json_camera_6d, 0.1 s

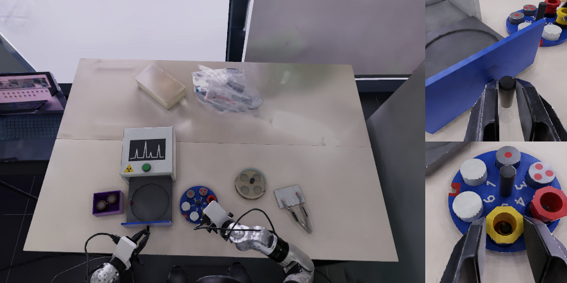R -17 237 939, -56 -21 80, 70 -64 32, 30. L -211 291 889, 51 -53 68, 83 50 -23, 14. Camera 985, 0 -43 -90
{"right": {"position": [-0.017, 0.237, 0.939], "rotation": [-0.448, -0.738, -0.505, 0.696, -0.642, 0.322], "gripper": 0.030}, "left": {"position": [-0.211, 0.291, 0.889], "rotation": [0.218, -0.680, -0.700, 0.832, 0.505, -0.231], "gripper": 0.014}}

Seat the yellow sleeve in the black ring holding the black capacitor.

{"right": {"position": [-0.017, 0.238, 0.939], "rotation": [-0.453, -0.731, -0.510, 0.691, -0.649, 0.317], "gripper": 0.000}, "left": {"position": [-0.210, 0.293, 0.889], "rotation": [0.214, -0.687, -0.694, 0.827, 0.506, -0.246], "gripper": 0.000}}
